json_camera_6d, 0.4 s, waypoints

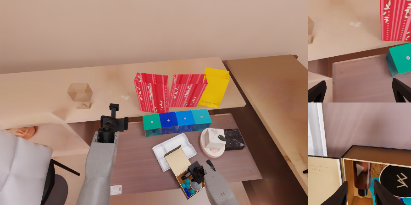R 234 426 924, -10 42 90, 49 81 -33, 35. L -201 89 827, -4 -23 97, 99 9 6, 89. Base. Camera 1077, -2 -60 -80
{"right": {"position": [0.234, 0.426, 0.924], "rotation": [0.868, -0.407, 0.285, 0.487, 0.810, -0.328], "gripper": 0.035}, "left": {"position": [-0.201, 0.089, 0.827], "rotation": [0.102, -0.970, -0.220, 0.994, 0.092, 0.058], "gripper": 0.089}, "base": [0.000, 0.000, 0.000]}

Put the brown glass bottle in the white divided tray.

{"right": {"position": [0.237, 0.440, 0.943], "rotation": [0.868, -0.405, 0.289, 0.486, 0.811, -0.324], "gripper": 0.036}, "left": {"position": [-0.201, 0.089, 0.827], "rotation": [0.102, -0.970, -0.221, 0.994, 0.091, 0.058], "gripper": 0.089}, "base": [0.000, 0.000, 0.000]}
